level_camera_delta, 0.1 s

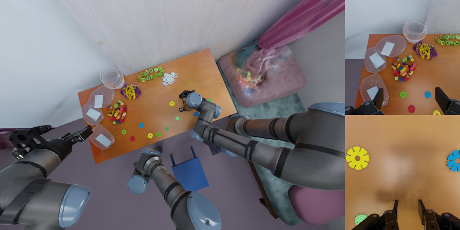R 108 858 134, 0 100 0, 94 0 35, 37. L -401 469 -21, -18 88 44, 93 1 35, 88. Camera 890, -1 100 10, 100 1 0

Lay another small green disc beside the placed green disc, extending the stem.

R596505552500500500499 L500500500
